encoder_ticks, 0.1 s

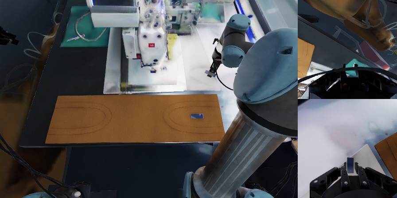R joints 74 -64 105 -131 -90 -75, 598 -339 24, 0 0 -100, -86 52 0, 33. L joints 115 -56 75 -115 -125 78, 671 599 188, 33 -47 -82, 82 58 0, 36. Camera 69 0 753, 46 -1 -89, -1 -100 1
2888,1321,3240,560,1024,1198,33,3357,1407,2898,739,631,2934,36

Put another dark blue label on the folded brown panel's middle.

2888,1319,3238,562,1024,1198,33,3357,1407,2898,739,631,2934,36
